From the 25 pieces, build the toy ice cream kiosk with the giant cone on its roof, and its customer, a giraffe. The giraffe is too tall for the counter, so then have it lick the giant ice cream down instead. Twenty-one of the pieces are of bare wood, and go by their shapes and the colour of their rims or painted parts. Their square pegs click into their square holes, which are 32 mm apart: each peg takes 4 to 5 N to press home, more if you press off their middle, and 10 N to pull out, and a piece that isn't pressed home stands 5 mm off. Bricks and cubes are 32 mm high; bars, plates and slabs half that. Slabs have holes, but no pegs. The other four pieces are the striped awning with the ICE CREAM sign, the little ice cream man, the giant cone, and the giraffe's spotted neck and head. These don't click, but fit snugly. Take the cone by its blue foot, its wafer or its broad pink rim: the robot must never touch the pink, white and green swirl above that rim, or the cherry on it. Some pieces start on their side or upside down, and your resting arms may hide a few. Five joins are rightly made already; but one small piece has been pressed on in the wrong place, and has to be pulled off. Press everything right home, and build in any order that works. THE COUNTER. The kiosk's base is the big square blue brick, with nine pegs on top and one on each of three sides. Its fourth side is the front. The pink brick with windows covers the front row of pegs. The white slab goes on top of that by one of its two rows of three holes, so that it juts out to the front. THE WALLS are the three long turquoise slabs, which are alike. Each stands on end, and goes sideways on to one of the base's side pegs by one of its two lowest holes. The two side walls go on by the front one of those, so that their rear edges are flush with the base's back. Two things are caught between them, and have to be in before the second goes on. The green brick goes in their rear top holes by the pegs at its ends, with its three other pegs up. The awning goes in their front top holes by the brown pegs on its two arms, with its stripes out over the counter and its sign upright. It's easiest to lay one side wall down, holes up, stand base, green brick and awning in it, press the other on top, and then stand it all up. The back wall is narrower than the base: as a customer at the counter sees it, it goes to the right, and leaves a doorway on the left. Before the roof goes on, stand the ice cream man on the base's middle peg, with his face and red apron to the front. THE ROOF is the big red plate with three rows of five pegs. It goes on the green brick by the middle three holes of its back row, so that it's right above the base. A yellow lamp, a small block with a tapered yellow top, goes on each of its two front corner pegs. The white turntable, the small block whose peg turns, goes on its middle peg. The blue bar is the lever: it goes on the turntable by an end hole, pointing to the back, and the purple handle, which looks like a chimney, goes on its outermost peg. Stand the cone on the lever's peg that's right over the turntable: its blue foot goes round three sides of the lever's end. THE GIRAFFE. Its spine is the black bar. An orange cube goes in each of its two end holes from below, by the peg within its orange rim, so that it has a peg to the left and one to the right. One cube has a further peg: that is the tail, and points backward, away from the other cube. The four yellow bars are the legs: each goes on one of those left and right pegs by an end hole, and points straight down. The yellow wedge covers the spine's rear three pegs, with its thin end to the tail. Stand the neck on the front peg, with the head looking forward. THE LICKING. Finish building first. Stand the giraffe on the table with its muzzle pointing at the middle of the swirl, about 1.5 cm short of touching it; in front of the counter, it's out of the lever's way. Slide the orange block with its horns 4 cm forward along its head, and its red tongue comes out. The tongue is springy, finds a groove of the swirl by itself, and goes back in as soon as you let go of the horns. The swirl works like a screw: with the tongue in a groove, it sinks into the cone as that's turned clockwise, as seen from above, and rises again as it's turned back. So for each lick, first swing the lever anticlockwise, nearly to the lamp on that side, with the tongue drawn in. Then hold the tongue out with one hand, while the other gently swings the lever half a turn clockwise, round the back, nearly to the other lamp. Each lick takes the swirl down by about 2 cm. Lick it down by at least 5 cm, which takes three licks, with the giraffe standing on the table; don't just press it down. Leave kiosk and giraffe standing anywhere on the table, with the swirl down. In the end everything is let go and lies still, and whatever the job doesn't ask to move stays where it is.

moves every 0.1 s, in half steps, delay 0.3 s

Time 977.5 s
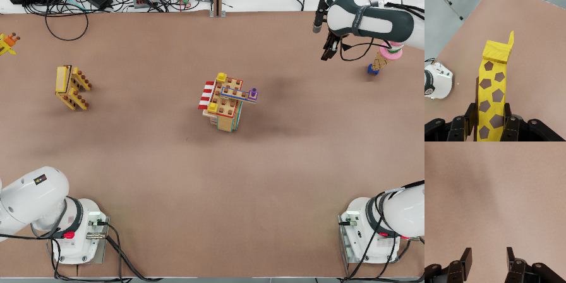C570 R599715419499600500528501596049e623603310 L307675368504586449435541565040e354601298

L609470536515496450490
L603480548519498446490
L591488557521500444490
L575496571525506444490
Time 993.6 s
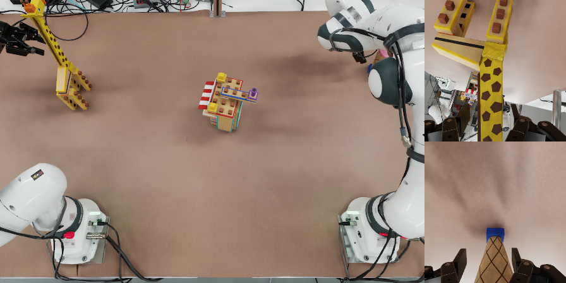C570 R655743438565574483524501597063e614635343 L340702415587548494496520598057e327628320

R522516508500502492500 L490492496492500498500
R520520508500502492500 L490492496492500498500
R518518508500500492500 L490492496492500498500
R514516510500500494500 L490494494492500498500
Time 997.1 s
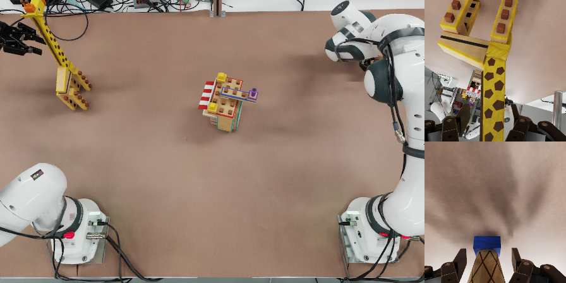C570 R671758437568571482526500597063e617644348 L339701415588547492496523597057e326629320

R508510488
R506506490
R504502490
R502500492
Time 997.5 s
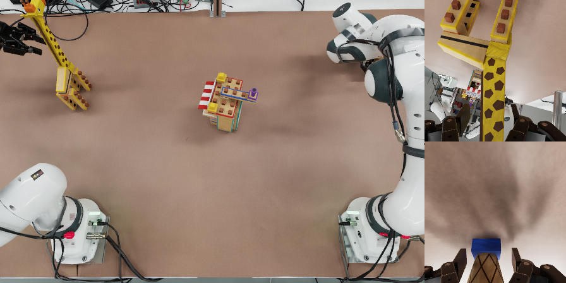C570 R673759436568571482526500597063e618645348 L339701415588547492496523597057e326629320

R502500492
R502500492
R502500492
R502500492
R500498492
R498498492
R498496494
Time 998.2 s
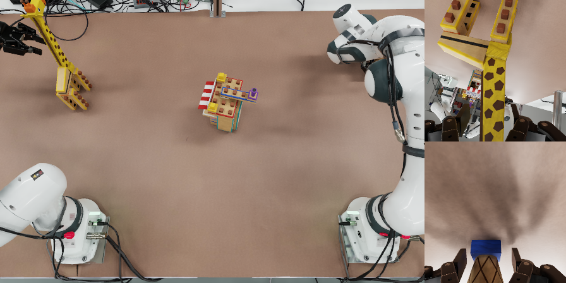C570 R673760436568571482526500597063e618645349 L339701415588547492496523597057e326629320

R496494494500500500491
R496492496500500500491
R496492496500500500491
R496492496
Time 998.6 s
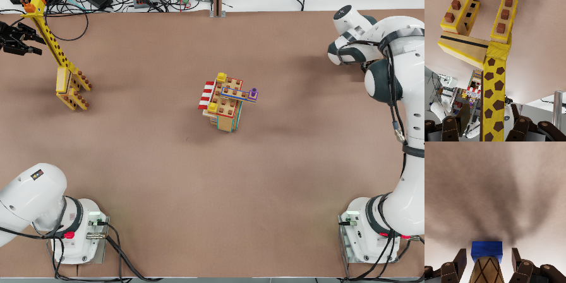C570 R674761435568571482526500597063e618645349 L339701415588547492496523597057e326629320

R496492496
R496492496
R496492496
R496492496
R496494496
R496496496
R496496496498500500460
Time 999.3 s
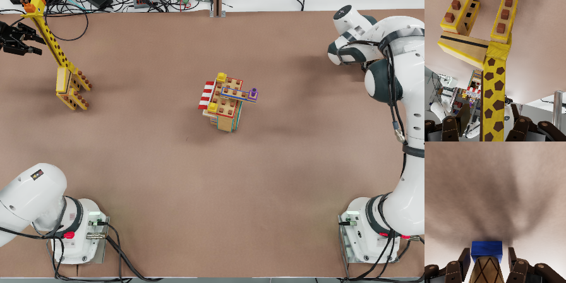C570 R673760436568571482526500597054e618644348 L339701415588547492496523597057e326629320

R498498496498500500460
R498500498498500500460
R498500498498500500461
R498500498500500500461
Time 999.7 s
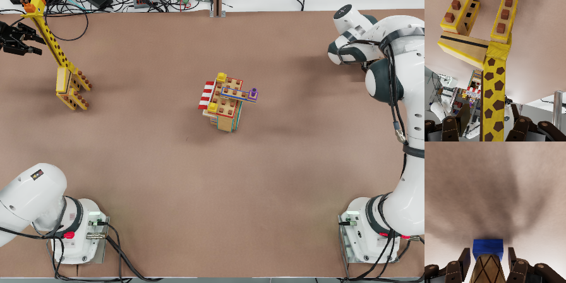C570 R673760435568571482526500597039e618644348 L339701415588547492496523597057e326629320

R498500498500500500461
R498486496 L492488500
R498472494 L486478502
R488458472500498500490 L474452494502500500506
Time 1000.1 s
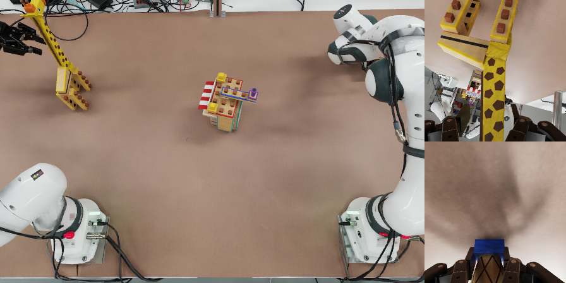C570 R673760435568571482526500597039e618643348 L339701415588547492496523597057e325629320

R479448450498494500490 L462430483502502500506
R467452425498490500490 L461418463502502500506
R459460409500486500490 L465416445
R456468401500484502490 L473418432
R469476421500488502490 L485440444
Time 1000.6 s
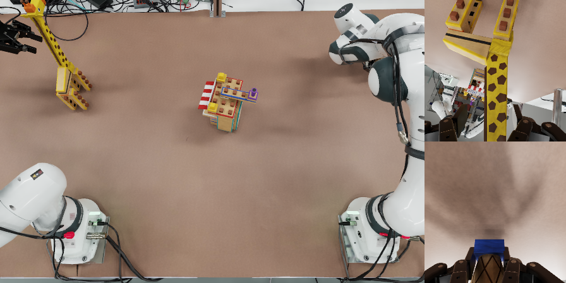C570 R671755431569571483523500597039e617637344 L335695413588546492497523597064e325628319

R471478422500490502490 L497446436502504502500
R473478424500488502490 L503448426504506502500
R469476419500486500490 L505446414506508502500
R477480440500490500490 L505456430506506502500
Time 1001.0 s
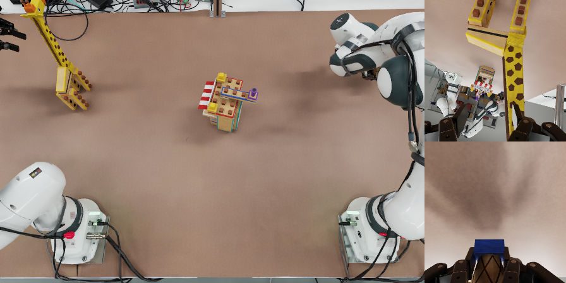C570 R665752419570571488516500599039e614626336 L330685406588547492497523597064e325623314

R471476436502490502490 L505456422508506502500
R471474436502488502490 L509454416508506502500
R467472427502486502490 L512450406508508502500
R475474444502490502490 L511460424508506502500
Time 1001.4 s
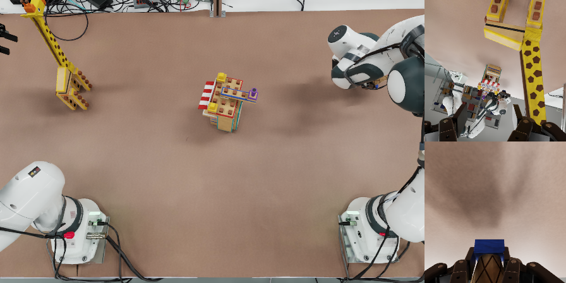C570 R661750408570571492510501599039e614618328 L330679397588547490499523597064e328617308

R471472442502490502490 L515458422508506504500
R469470439502488500490 L519454418510506504500
R463470431504486500490 L523450410510508504500
R471474450504490500490 L519458426510506504500
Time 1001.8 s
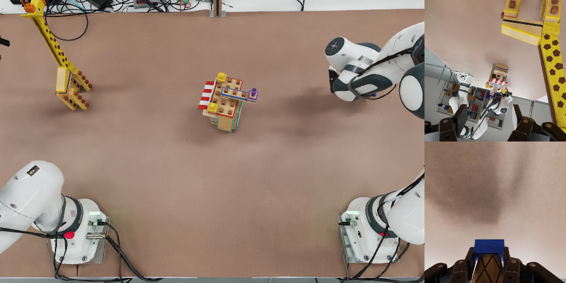C570 R656749397570571496504501600039e614611321 L330673387587547489501522598064e332611303

R463470451504488502490 L527450436512508504500
R457466453502486502490 L533440445514512504500
R449464449502482502490 L541430447516514506500
R461468463504486500490 L533444459514512504500
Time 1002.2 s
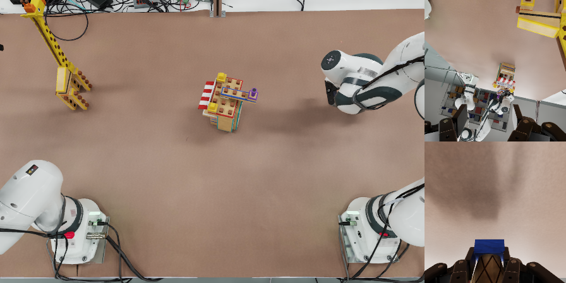C570 R650747387571571501497501600039e616606313 L332667378586549487504520598064e338606297

R448466471504484500490 L548454481514512506500
R438464479504484498490 L564462499514512506500
R426462481502480498490 L582464513514514504500
R444464489504486496490 L568472511514512502500
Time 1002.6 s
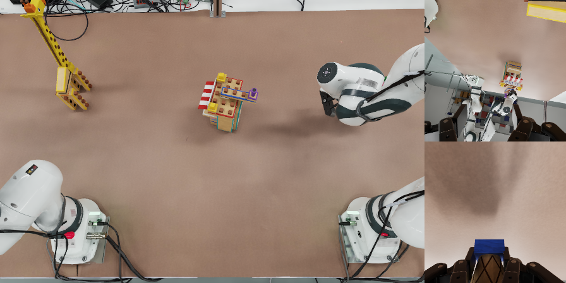C570 R643746379569572508488501599039e618602306 L337659373584552484509516598064e344602294

R440464491504486496490 L574480519514508502500
R436466491504486496490 L578486527514506502500
R424466489504484496490 L587488533514504502500
R442468493504488496490 L572488527512502500500
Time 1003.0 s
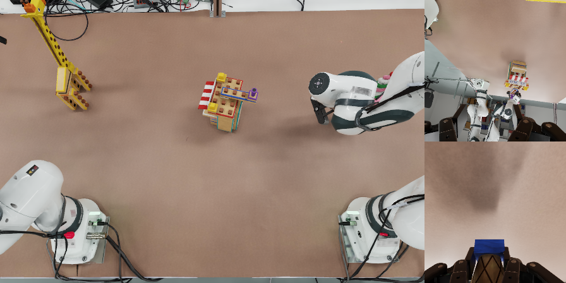C570 R632744374567573514478501598039e618600301 L347655375581555479516514598064e348601293

R440470489504490496490 L578490527510500500500
R436470483502490496490 L582492529510498500500
R424470479502490498490 L591496533510498500500
R438472483502494498490 L574494525508498500500
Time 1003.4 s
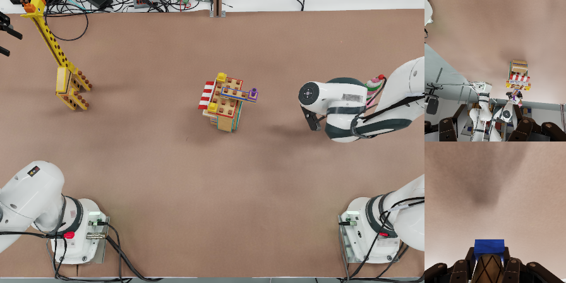C570 R622743371566572521469500595039e618599297 L357656379579557476521512597064e352600293

R434474477502496498490 L578496523508498500500
R432476471500496498490 L580496525508498500500
R423476465500494498490 L590498529510498500500
R438476473 L574494521508496498500
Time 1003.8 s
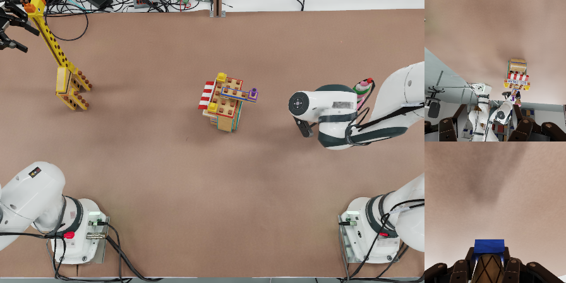C570 R612742368564572527462499593039e616598295 L368657383577558475523511597064e355599294

R436476471502496498490 L578496519508496498500
R433476467502496498490 L580498517508496498500
R423476459500494498490 L590502519508496500500
R436476469 L572498515508496500500
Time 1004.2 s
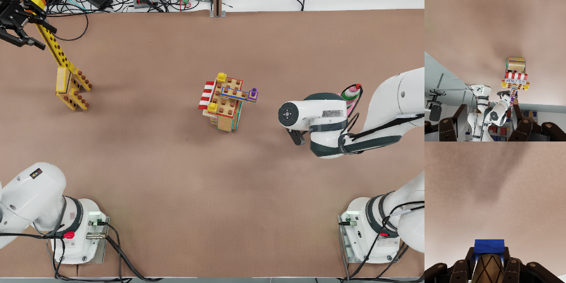C570 R602741362563572530457500590039e615598293 L379659386576559474525509596064e358599294

R433476467500496498490 L578500511508496500500
R431478465500496500490 L580502509508496500500
R421480457500494500490 L592506509508496500500
R437480467 L572502507508496498500
